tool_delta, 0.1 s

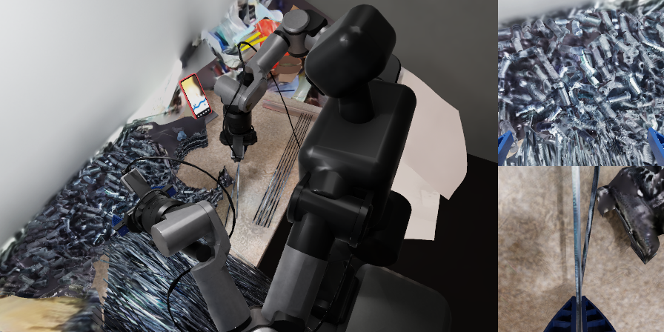R -33 978 811, 0 100 -1, -100 0 1, 4. L -290 781 484, -62 57 54, 66 1 75, 102. Camera 1031, 0 79 61, 100 0 0

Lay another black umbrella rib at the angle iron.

R502471498500500511496
